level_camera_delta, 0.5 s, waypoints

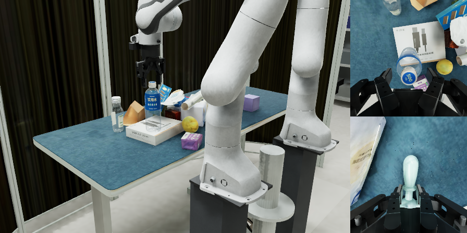R 240 527 1496, -1 100 -1, 97 1 25, 26. L -95 320 1290, 0 100 0, 71 0 70, 66. Camera 564, 0 34 94, 100 0 0

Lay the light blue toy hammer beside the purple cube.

R498487503501501499475 L456456524500501500501
